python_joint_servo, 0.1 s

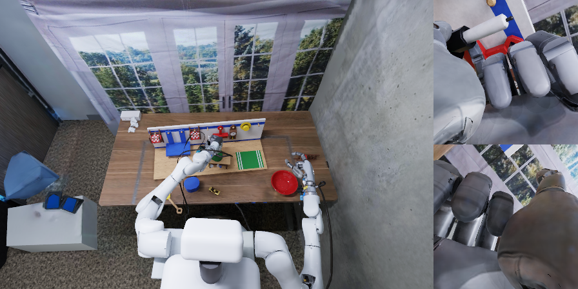R joints -94 -28 33 -126 11 1 6, 472 -401 304, 71 62 -34, -67 74 -4, 43, tips -59 -132 244, -56 -183 245, -21 -128 155, -1 -126 152, 16 -134 143. L joints 25 26 40 -107 125 -43 -29, 663 40 180, 80 52 -30, 56 -82 6, 21, tips -70 158 215, -70 188 215, -33 154 119, -11 157 116, 4 170 108. Camera -157 -15 1381, 55 0 -83, 1 -100 0
right.servo_j([-1.633, -0.488, 0.581, -2.191, 0.190, 0.018, 0.111])
right.gripper.move(0.043)
right.move_thumb(-0.059, -0.132, 0.244)
right.move_index(-0.056, -0.183, 0.245)
right.move_middle(-0.021, -0.128, 0.155)
right.move_ring(-0.001, -0.126, 0.152)
right.move_little(0.016, -0.134, 0.143)
left.servo_j([0.434, 0.446, 0.690, -1.871, 2.179, -0.757, -0.510])
left.gripper.move(0.021)
left.move_thumb(-0.070, 0.158, 0.215)
left.move_index(-0.070, 0.188, 0.215)
left.move_middle(-0.033, 0.154, 0.119)
left.move_ring(-0.011, 0.157, 0.116)
left.move_little(0.004, 0.170, 0.108)

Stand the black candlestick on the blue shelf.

right.gripper.move(0.044)
right.move_thumb(-0.058, -0.133, 0.244)
left.servo_j([0.507, 0.517, 0.638, -1.945, 2.160, -0.746, -0.530])
left.gripper.move(0.000)
